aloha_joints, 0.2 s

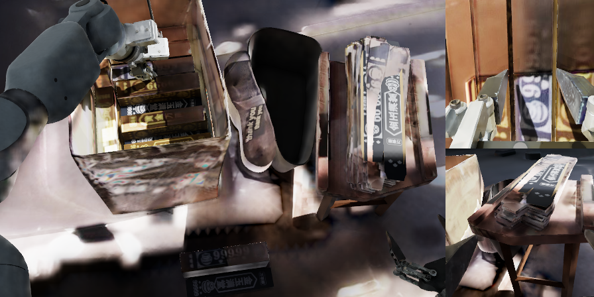R joints -125 72 61 123 31 7 -30, 297 -335 382, 93 24 -26, 25 -97 -2, 101. L joints -17 -73 86 -33 -39 7 43, 741 149 251, 33 -23 -92, -94 -8 -32, 47. Camera 99 15 1215, 40 -2 -92, -5 -100 0
[-0.299, -1.278, 1.506, -0.574, -0.675, 0.124, 0.757, 0.46, -2.177, 1.265, 1.073, 2.141, 0.543, 0.128, -0.516, 1.00]

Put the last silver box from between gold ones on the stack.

[-0.292, -1.287, 1.505, -0.555, -0.673, 0.116, 0.759, 0.46, -2.177, 1.265, 1.073, 2.141, 0.543, 0.128, -0.516, 1.00]
